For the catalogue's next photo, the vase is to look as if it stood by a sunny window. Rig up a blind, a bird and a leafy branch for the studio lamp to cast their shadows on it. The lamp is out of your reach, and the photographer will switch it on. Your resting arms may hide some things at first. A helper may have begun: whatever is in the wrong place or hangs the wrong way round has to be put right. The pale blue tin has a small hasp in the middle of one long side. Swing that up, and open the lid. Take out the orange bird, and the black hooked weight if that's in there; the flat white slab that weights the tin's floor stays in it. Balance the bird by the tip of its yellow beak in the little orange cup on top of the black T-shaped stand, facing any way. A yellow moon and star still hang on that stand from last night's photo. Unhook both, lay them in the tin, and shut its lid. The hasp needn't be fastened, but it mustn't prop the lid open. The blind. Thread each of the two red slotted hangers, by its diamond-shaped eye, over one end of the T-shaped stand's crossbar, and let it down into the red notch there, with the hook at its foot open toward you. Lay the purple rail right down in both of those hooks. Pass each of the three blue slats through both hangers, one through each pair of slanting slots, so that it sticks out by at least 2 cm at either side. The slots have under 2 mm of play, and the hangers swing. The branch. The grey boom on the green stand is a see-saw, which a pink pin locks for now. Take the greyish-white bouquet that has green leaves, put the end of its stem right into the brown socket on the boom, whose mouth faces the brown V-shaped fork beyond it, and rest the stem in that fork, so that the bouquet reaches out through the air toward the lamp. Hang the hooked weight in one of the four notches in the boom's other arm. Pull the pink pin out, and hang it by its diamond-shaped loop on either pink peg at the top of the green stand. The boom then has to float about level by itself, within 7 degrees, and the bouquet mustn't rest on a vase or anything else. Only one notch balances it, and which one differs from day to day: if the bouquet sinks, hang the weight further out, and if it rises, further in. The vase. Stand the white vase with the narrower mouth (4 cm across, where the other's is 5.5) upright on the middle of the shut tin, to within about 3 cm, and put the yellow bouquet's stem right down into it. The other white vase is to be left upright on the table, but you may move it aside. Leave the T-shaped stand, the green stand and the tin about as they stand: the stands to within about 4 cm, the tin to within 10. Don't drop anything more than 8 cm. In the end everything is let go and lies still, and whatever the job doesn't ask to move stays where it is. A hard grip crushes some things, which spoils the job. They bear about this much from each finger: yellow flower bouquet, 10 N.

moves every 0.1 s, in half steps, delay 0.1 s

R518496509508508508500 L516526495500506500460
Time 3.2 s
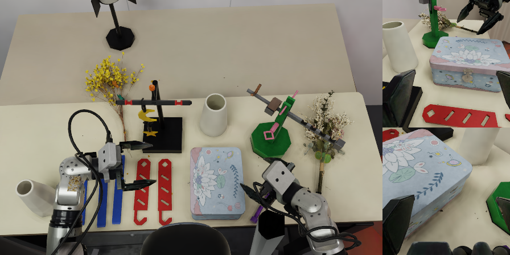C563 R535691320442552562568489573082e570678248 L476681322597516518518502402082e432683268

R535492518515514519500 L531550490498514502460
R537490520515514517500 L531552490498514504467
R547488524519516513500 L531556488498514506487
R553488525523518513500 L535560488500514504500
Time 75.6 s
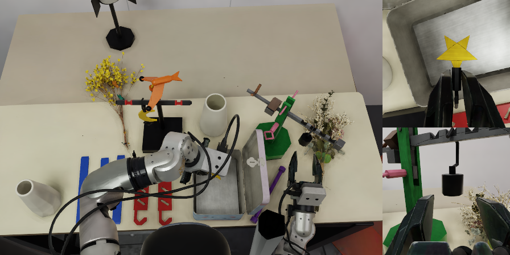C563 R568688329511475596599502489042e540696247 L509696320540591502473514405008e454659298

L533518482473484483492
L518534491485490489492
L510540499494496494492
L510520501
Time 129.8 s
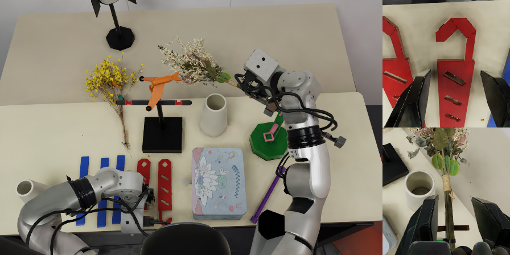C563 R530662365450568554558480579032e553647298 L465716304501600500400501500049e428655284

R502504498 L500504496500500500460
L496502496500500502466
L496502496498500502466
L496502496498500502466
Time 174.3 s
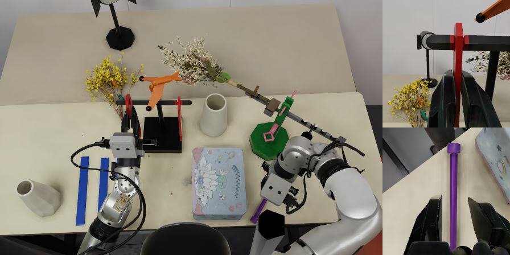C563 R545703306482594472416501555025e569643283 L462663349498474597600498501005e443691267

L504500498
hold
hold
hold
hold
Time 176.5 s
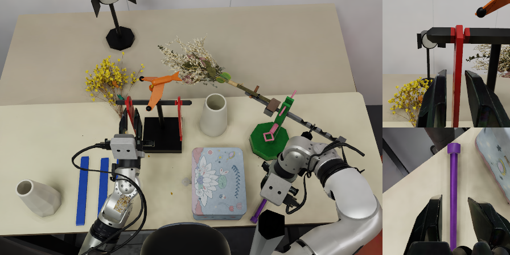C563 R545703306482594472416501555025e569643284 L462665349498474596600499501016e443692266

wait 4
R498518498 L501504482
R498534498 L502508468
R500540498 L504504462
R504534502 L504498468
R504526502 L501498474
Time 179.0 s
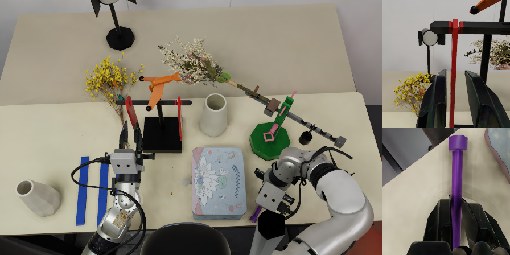C563 R543714305481594471416500555010e568648286 L463667341499474596600499501016e442693260

hold
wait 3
R500482500 L483518483494506500518
R500464500 L466536466490510499518
R498448500 L454542456490512498509
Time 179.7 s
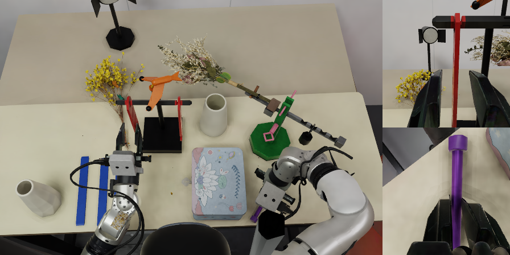C563 R544713305483594472416502555010e568648285 L461670340500477597600500500029e441692257

R490460499500500506491 L471518471496508496500
R484456495498500506491 L467518474494502496500
R478448493496500506491 L457528470488498497500
R476436491494500506491 L444542463484496499500
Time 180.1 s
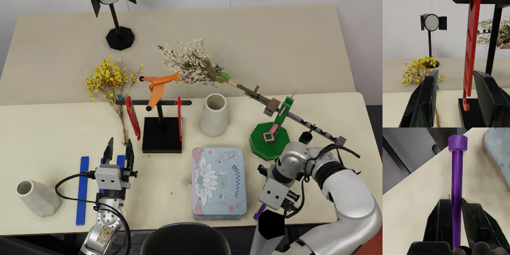C563 R545706305484594471416502555010e569644284 L454676334504484599600500496034e436690247

R478454491494500504491 L459524474490498498500
R464456490496504508491 L459522474490496498500
R446454491496506510491 L450534467484494499500
R434446491493508512491 L440544461480494501500
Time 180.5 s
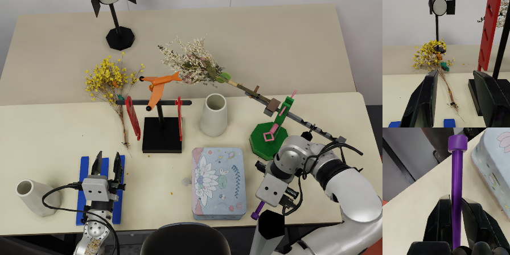C563 R541698304483593469417503556010e570640282 L447683328502493600600500498034e434686239

R448460493496506510491 L457526474488496499500
R440472503503512512491 L475510489
R427478516511518515491 L488502497
R421478522513520517491 L490504498
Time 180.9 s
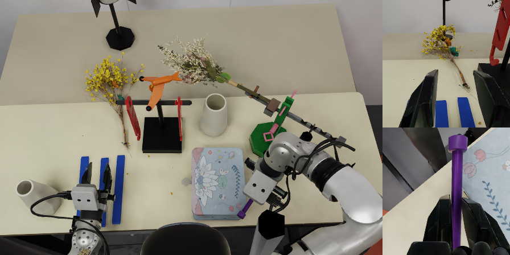C563 R532693303477592469421501561010e569638282 L441687324501500600600500499034e432683234

R419482526515522517491 L492504498
R416486532519524517491e483484517 L492502498
R428488530517520515491 L492502498
R432492529517520515491 L494502498
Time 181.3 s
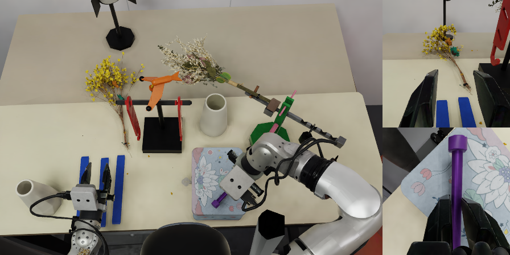C563 R519691308466593483430487570010e567636285 L441687324500500600600500500034e432683234

R430496531517522515491
R432490531517518513491
R430488535519520513491
R424486538521522515491
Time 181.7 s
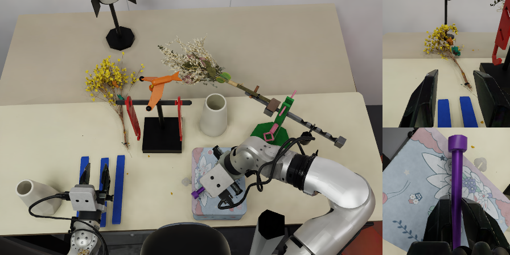C563 R508691313460591497439476576010e563636289 L440687324500500600600499500034e432683233

R430488535519520515491
R430486537519522513491
R426486540521526513491
R434486535519522511491
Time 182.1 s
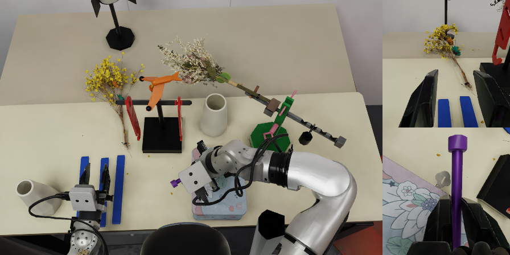C563 R496692319454588512451464579010e556637295 L440687323500500600600499500034e432683233

R438484539519526511492
R432482547523528511491
R442482539519524511491
R448482541519528511491
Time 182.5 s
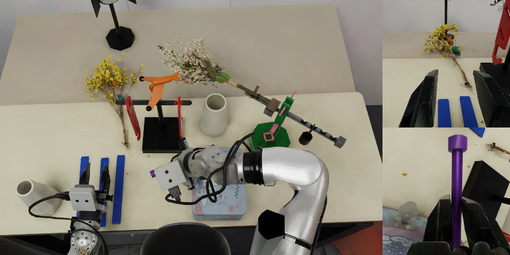C563 R484692324453584528464453581010e546639300 L440687323500500600600499500034e432683233

R446482543519530513492
R450486534515524511492
R464486538514526509492
R470486535512526509491
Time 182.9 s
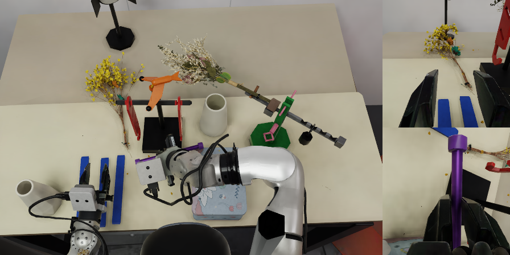C563 R476692330455578543478444580010e536642303 L440687323500500600600499500034e432683233

R470488531510524508492
R479488527508520506492
R483488525506518506492
R489490521506516504492
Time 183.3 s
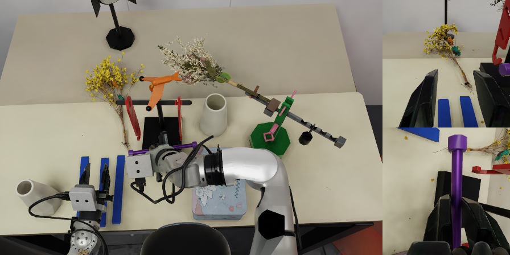C563 R472692334460575552489440579010e530645303 L440687323500500600600499500034e432683233

R491490522506516504492
R491490520506516504491
R489490519506516504491
R489490517504514504492
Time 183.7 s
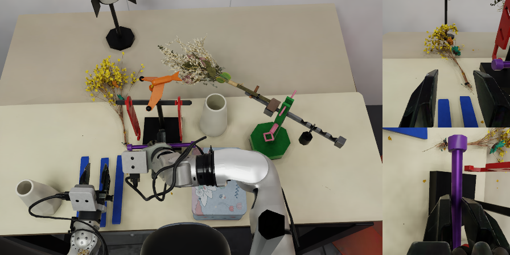C563 R471693337465574558497438578010e526647303 L440687323500500600600499500034e432683233

R493488512504508504492
R496488508
R494488502
R492488502
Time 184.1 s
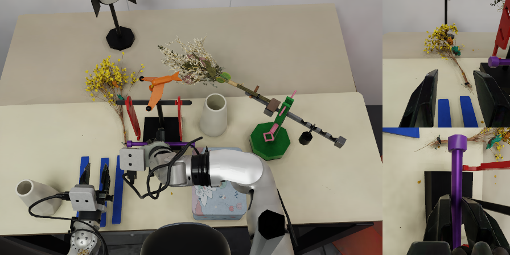C563 R471693339468573560501437577010e524648303 L440687323500500600600499500034e432683233

R492488502
R492488500
R494490500
R496492500
R496494502
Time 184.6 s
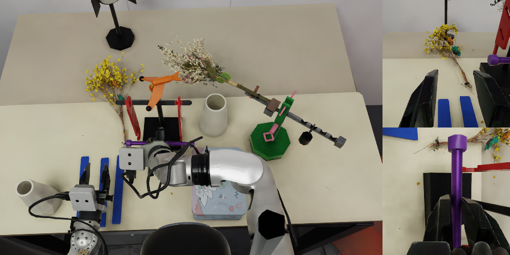C563 R470692339467573560502437577010e524648303 L440687323500500600600499500034e432683233

R496496500
R498498500
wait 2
R498498508500498498492
R493496514500496498492
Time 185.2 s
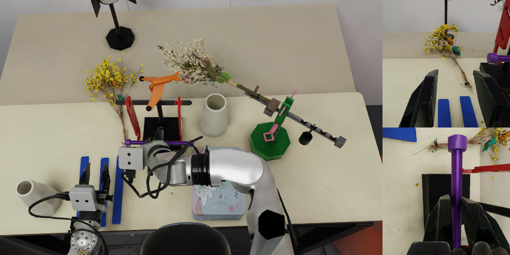C563 R470692339466572560502437577010e524647303 L440687323500500600600499500034e432683233

R497498526
R500502534
R502502536
R502500532
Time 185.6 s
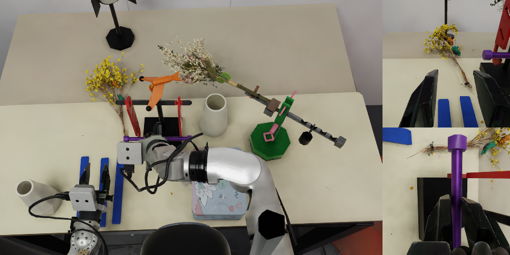C563 R468692342465573559501437578010e523646302 L440687323500500600600499500034e432683233

R505500526
R505500516
R503500510
R504506506
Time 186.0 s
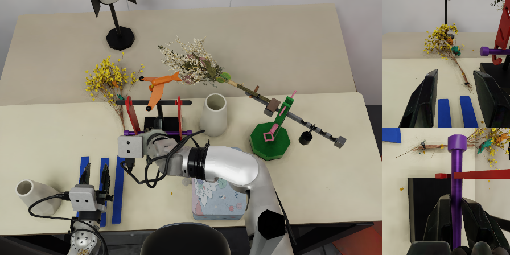C563 R468692346465573559501437578010e522646302 L440687323500500600600499500034e432683233

R506512508
R504512506
R506516506
R506518506
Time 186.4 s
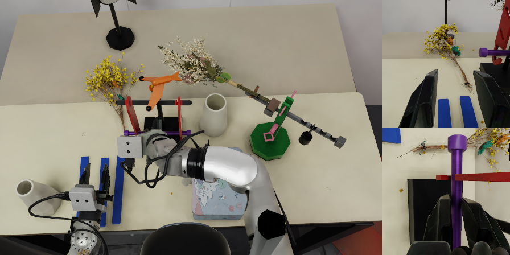C563 R468692346465572559500437577010e522647302 L440687323500500600600499500034e432683233

R508516506
R506512504
R506508504
R508506504
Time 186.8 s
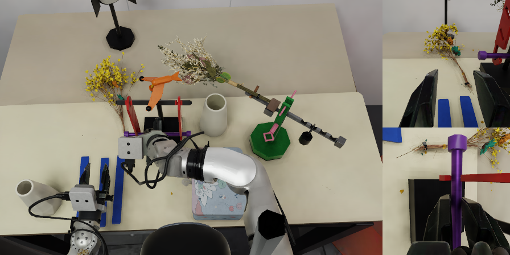C563 R468694346465572559500437577010e521648302 L440687323500500600600499500034e432683233

R508506504
R508506504502500498514
R506504504502500498511
R502502502502500498508
hold
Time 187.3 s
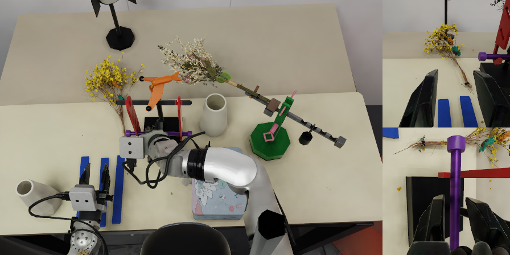C563 R469694347466572560500436577020e522648302 L440687323500500600600499500034e432683233

hold
hold
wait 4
R511480481 L508520494486500497500
R522458463 L517538489470498495500
